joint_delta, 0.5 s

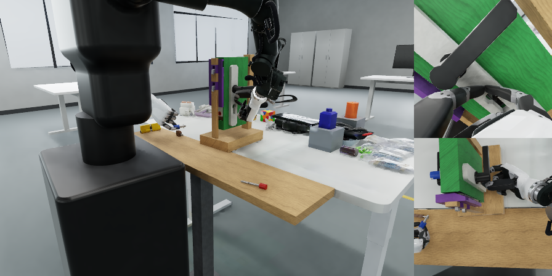R joints 75 -16 -31 59 31 22 2, 435 -12 181, -16 99 -1, 70 11 -71, 0, tips -3 128 199, -4 148 204, -13 120 143, -34 125 145, -52 130 146. L joints -7 44 -41 -89 -130 40 4, 290 191 57, 72 -17 -67, -41 -89 -21, 17, tips 11 117 205, 12 155 209, 20 120 144, 41 126 145, 59 131 145. Camera -231 -769 348, 55 78 -30, 81 -58 -1

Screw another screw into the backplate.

Rt500499500i500500500 L275501670560585548546483i500500500m500500500
